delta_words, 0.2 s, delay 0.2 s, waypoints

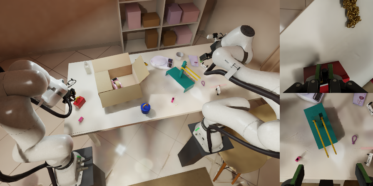R 448 692 775, -12 89 43, 97 0 25, 85. L -537 1033 681, 19 97 17, 43 -24 87, 11. Camera 1084, 0 81 59, 100 0 0

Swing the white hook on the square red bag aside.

R open 1 L right 2 away 3 tipnear 10 tipleft 5 close 11
